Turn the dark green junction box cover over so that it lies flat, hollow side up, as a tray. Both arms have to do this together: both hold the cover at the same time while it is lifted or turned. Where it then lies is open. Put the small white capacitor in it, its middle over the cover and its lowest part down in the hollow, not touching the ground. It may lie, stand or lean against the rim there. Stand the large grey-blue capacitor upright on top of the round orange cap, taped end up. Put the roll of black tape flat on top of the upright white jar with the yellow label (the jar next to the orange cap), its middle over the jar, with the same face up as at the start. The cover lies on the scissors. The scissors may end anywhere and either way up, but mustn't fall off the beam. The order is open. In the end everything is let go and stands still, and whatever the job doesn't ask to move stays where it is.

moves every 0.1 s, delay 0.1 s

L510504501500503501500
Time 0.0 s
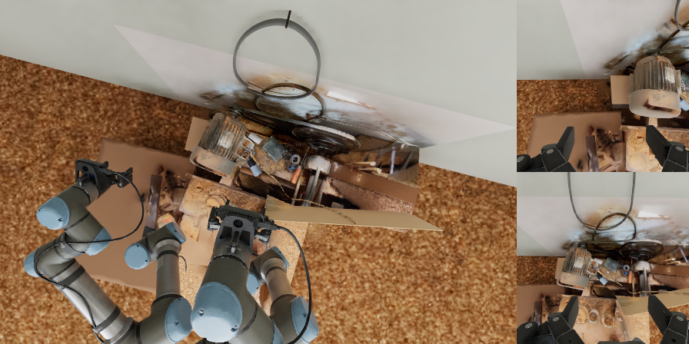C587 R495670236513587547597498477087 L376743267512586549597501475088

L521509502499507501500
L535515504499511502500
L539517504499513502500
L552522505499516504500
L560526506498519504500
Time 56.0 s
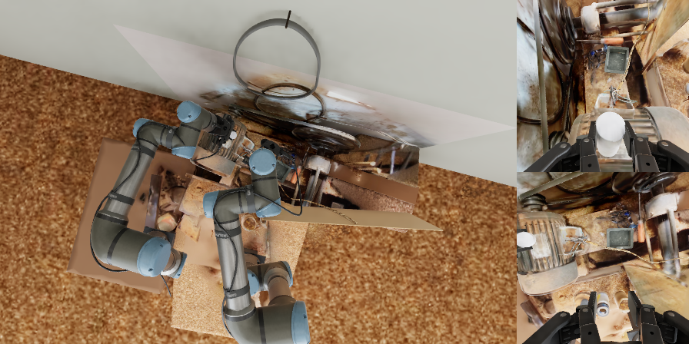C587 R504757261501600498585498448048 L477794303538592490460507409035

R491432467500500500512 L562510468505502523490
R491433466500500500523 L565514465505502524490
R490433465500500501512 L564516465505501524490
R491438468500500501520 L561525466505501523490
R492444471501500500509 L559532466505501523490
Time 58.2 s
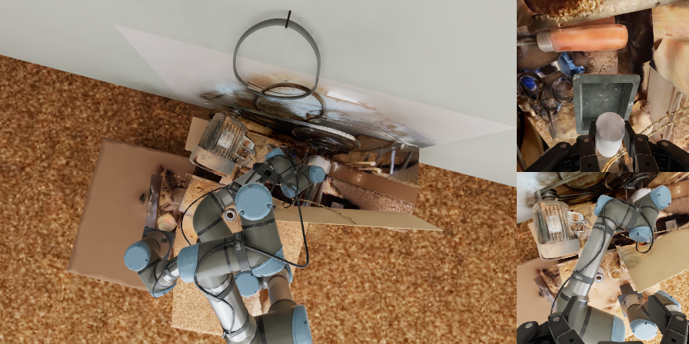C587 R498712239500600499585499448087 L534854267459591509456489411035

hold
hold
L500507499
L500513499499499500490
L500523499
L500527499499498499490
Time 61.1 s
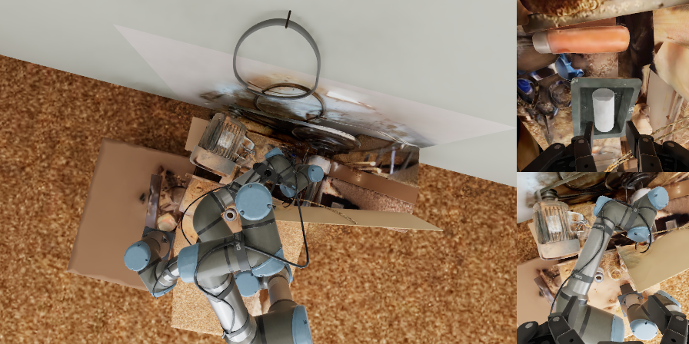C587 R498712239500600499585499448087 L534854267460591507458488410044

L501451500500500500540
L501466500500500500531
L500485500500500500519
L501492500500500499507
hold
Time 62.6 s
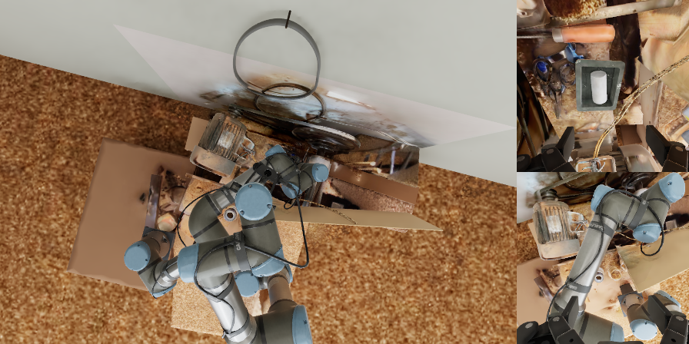C587 R498712239500600499585499448087 L534837267460591507458488410088

hold
hold
hold
hold
hold
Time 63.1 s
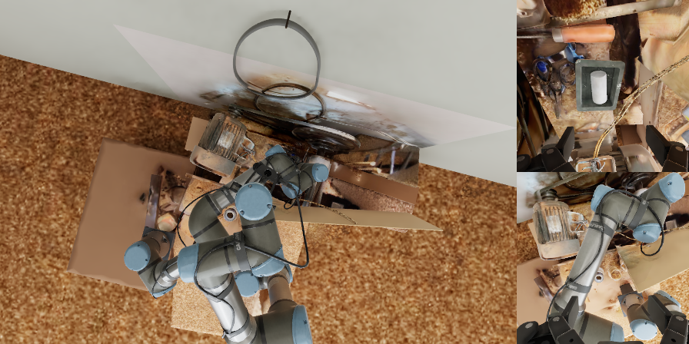C587 R498712239500600499585499448087 L534837267460591507458488410088

done
